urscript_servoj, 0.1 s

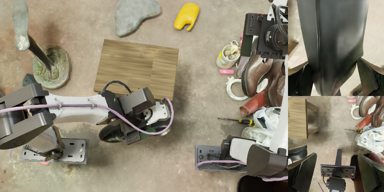R joints -7 75 93 -79 -6 -5, 251 -294 575, 49 5 -87, 0 -100 -6, 79. L joints -66 88 37 -16 11 5, 84 22 289, -2 -42 -91, -95 -27 15, 75. Camera -115 -15 1292, 30 2 -95, 5 -100 0
servoj([-0.1261, 1.3062, 1.6208, -1.3840, -0.1132, -0.0801]) # right
rq_move(25) # right
servoj([-1.1432, 1.5414, 0.6383, -0.2791, 0.1995, 0.0787]) # left
rq_move(36) # left

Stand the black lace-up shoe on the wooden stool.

servoj([-0.0996, 1.0837, 1.3813, -1.2233, -0.1984, 0.0657]) # right
rq_move(46) # right
servoj([-1.0009, 1.5229, 0.7832, -0.4219, 0.4178, 0.1126]) # left
rq_move(108) # left
